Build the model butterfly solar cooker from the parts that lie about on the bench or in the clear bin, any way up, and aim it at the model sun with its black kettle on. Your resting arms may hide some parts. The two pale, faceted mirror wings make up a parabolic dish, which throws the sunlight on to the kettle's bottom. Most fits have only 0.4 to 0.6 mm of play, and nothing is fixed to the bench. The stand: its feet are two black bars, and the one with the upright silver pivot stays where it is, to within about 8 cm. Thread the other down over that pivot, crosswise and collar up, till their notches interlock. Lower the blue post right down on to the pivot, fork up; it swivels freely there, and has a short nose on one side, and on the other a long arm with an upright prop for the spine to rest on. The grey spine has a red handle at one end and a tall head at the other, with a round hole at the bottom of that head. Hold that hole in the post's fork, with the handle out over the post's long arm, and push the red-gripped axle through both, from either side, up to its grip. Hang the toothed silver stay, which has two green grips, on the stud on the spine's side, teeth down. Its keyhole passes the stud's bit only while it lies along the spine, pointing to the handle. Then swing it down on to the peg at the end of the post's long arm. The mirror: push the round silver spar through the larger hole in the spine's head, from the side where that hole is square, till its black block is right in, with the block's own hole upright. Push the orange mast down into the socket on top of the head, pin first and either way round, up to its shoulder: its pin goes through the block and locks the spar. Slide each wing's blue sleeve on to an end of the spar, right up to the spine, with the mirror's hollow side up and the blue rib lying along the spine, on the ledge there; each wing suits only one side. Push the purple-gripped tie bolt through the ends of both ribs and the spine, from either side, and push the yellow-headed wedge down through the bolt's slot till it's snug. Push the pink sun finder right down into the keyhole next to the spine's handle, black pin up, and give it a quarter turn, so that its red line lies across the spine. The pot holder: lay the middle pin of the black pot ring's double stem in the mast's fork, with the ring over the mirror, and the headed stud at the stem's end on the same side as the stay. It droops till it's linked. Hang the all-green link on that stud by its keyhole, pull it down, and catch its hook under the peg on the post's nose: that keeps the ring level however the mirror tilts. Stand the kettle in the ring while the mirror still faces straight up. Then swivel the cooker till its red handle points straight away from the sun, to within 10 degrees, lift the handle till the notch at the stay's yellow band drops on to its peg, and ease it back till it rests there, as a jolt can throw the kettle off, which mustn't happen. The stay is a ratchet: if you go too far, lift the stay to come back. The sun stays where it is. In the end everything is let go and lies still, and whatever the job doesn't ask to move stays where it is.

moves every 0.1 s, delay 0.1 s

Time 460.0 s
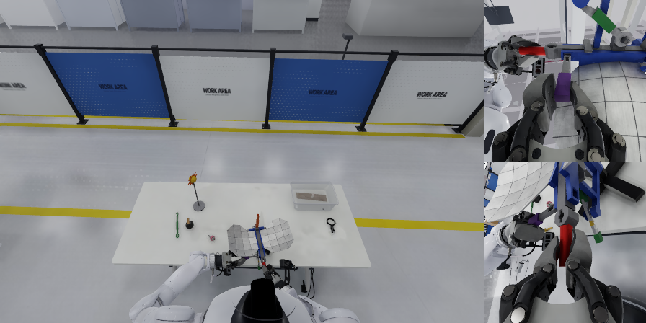C545 R530795354451534581570571513017e627754264 L509793365600499510490498599018e411760298

L507499501e498494511
L506500500
L506500500
L506500501
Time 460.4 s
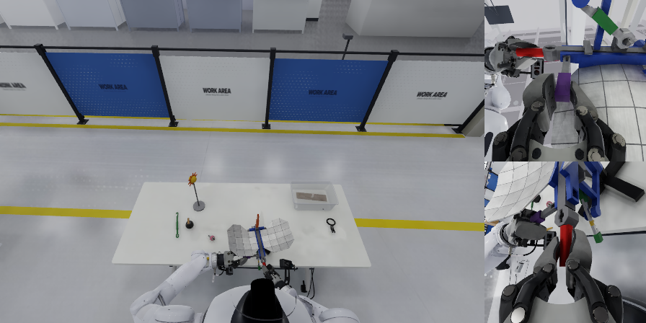C545 R530795355451534581570571513017e627754264 L511793366600498510490498600018e411759300

L508500501
L509500501e501497508
L507500501e500496509
L506500500
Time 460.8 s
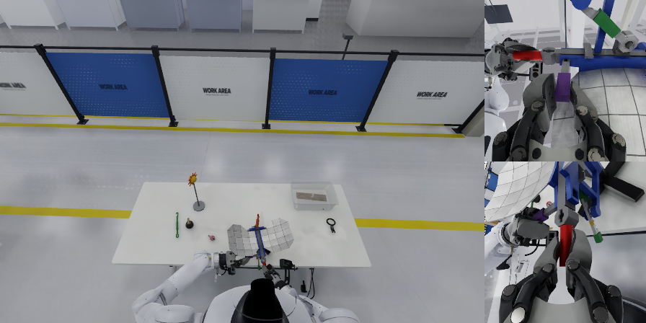C545 R530795355451534581570571512017e627754264 L514793366599498510490498599018e412759302

L506500500
L507500500
L508500500
L508500501
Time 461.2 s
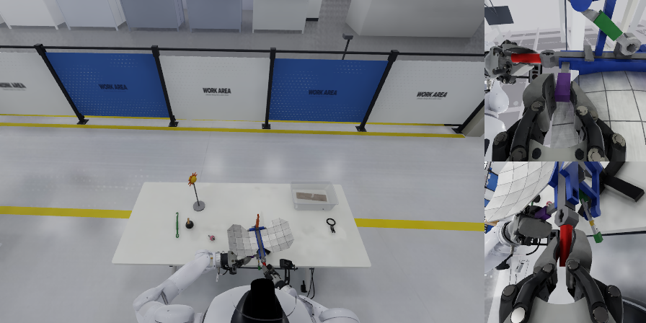C545 R530795355451534581570571512017e627754264 L516793367599499510490498599017e413759303

L507499500e501497507
L507499500e501497508
L507500500
L507500500
